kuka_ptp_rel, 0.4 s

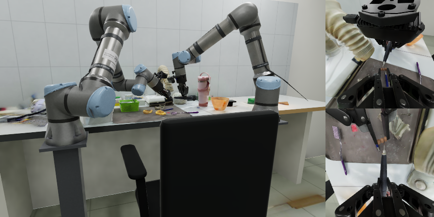R joints -42 -109 -106 -64 82 -45, 474 -225 77, 0 -20 -98, 100 6 -1, 25. L joints -123 -127 -109 10 64 24, 460 -101 87, 28 -71 -64, -93 -36 1, 22. Camera -856 351 316, 93 -29 -22, -29 -96 0

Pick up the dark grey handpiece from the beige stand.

R: PTP_REL {A1 0.12, A2 0.17, A3 -0.15, A4 0.00, A5 0.02, A6 0.11}
R: GRIP(0.0)
L: GRIP(0.0)
